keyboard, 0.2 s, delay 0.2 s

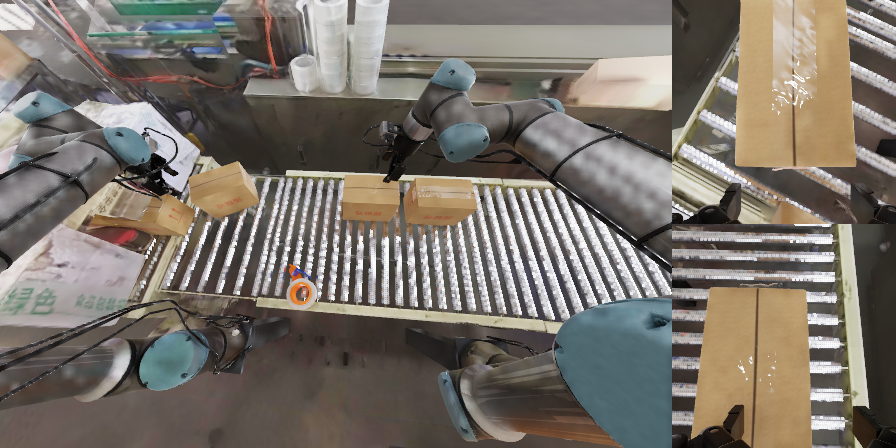R 150 541 429, -26 97 2, 7 -1 100, 88. L -592 553 399, 14 99 5, 37 0 -93, 88. Camera 740, -3 92 39, 100 4 0

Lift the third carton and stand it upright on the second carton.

R> a61 f4 w7
